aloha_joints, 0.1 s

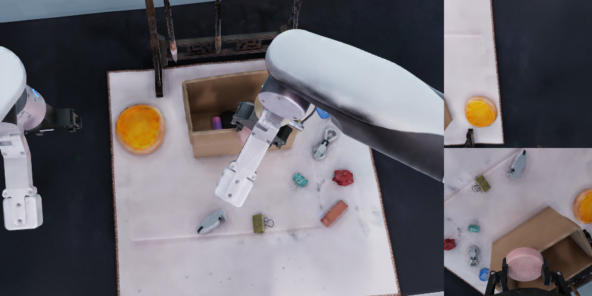R joints 105 17 -114 -73 14 -7 65, 496 -20 180, 12 12 -98, 48 86 17, 45. L joints -107 50 113 -82 24 -50 -56, 513 297 198, 22 0 -97, -5 100 -1, 44. Camera 170 48 999, 35 -1 -94, -4 -100 0
[-1.871, 0.866, 1.977, -1.436, 0.420, -0.870, -0.979, 0.63, 1.825, 0.289, -1.983, -1.276, 0.247, -0.123, 1.133, 0.65]

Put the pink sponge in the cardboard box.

[-1.871, 0.866, 1.977, -1.436, 0.420, -0.870, -0.979, 0.63, 1.786, 0.204, -1.969, -1.087, 0.229, -0.286, 1.115, 0.00]
